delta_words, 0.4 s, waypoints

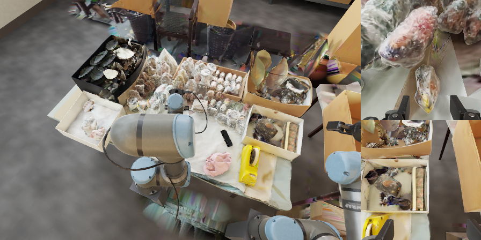R 597 633 322, 19 88 44, 93 -2 -37, 87. L -18 985 656, 2 89 46, 100 0 -5, 52. Camera 1067, 0 86 51, 100 0 0

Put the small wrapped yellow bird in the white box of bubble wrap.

L right 1 down 42 away 22 tipaway 0 close 1
